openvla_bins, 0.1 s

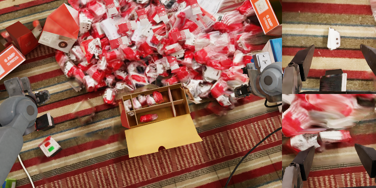R 363 -5 1286, -3 13 99, 98 -20 6, 65. L -362 10 1256, -13 -14 98, 94 -32 8, 70. Camera 1328, 0 -26 -97

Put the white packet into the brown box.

127 129 136 128 127 125 163 128 128 128 128 128 128 176
